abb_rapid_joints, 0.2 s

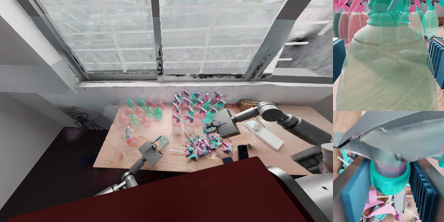R joints 125 -33 51 112 88 -70 140, 278 -316 204, 14 58 -80, 98 -22 2, 30. L joints -79 -90 149 -65 -6 -32 15, 314 -40 98, 57 -82 0, -82 -57 0, 63. Torso joints 194. Base. Head -11 51. Camera 60 -15 754, 61 -12 -78, -20 -98 0
T_ROB_R: MoveAbsJ [124.7,-32.5,51.0,111.9,87.9,-70.3,139.8], vmax, fine, tool0;
T_ROB_R: g_MoveTo 29.5;
T_ROB_L: MoveAbsJ [-79.0,-89.8,149.3,-65.1,-6.1,-31.7,14.8], vmax, fine, tool0;
T_ROB_L: g_MoveTo 63.3;
Set_torso [193.9];
Set_base [0.0,0.0,0.0];
Set_head [-11.4,51.5];

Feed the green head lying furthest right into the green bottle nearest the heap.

T_ROB_R: MoveAbsJ [122.4,-43.4,55.1,111.9,81.3,-73.0,141.0], vmax, fine, tool0;
T_ROB_R: g_MoveTo 22.8;
T_ROB_L: g_MoveTo 57.2;
Set_head [-11.3,51.4];
